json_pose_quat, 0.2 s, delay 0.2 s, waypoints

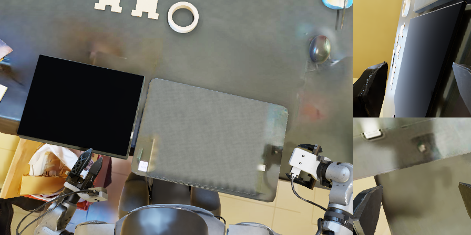R 146 -360 57, 20 29 -94, 92 -39 7, 80. L 154 208 63, 87 -44 -20, -30 -17 -94, 69. Camera 159 13 868, 13 -4 -99, 1 -100 4
{"right": {"position": [0.146, -0.360, 0.057], "rotation": [0.066, -0.817, -0.549, -0.163], "gripper": 0.080}, "left": {"position": [0.154, 0.208, 0.063], "rotation": [0.248, -0.498, 0.594, -0.581], "gripper": 0.069}}

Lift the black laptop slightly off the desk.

{"right": {"position": [0.146, -0.366, 0.025], "rotation": [0.051, -0.790, -0.608, -0.067]}, "left": {"position": [0.138, 0.200, 0.017], "rotation": [0.288, -0.398, 0.645, -0.585], "gripper": 0.063}}
